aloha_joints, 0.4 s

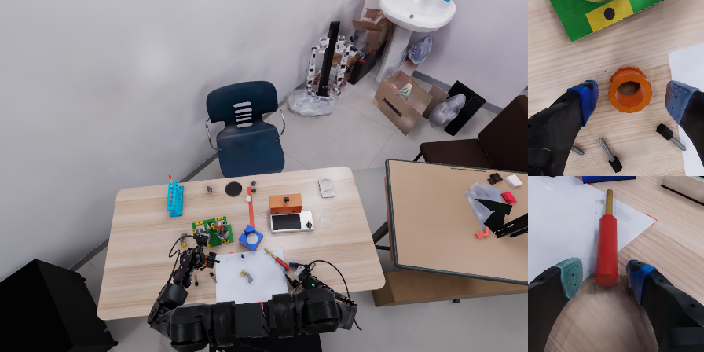R joints 1 32 -57 38 20 11 55, 203 -136 15, 69 65 -33, 68 -73 0, 35. L joints -13 -37 33 73 -40 -1 54, 283 211 29, 24 -9 -97, -30 -96 1, 54. Camera -42 -37 1251, 50 -3 -87, -11 -99 -2
[-0.234, -0.642, 0.575, 1.280, -0.700, -0.013, 0.950, 0.57, 0.019, 0.561, -0.990, 0.663, 0.344, 0.198, 0.966, 0.38]

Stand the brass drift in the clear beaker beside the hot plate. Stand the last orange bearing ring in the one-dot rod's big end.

[-0.234, -0.642, 0.575, 1.279, -0.699, -0.013, 0.949, 0.00, 0.019, 0.561, -0.990, 0.663, 0.344, 0.198, 0.966, 0.00]
